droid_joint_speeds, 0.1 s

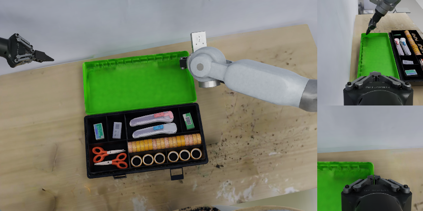R joints -16 57 -52 80 106 -20 54, 588 -169 69, 49 -5 -87, -9 -100 1, 3. L joints -12 -53 83 -26 -67 -25 88, 591 256 250, -8 -74 -67, -99 10 0, 0. Camera 86 51 1118, 33 -7 -94, -22 -98 0

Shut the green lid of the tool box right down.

[-0.10, -0.33, -0.03, 0.82, -0.52, 0.60, 0.32, 1.00, -0.01, 0.00, 0.03, 0.00, -0.04, -0.01, 0.00, 1.00]
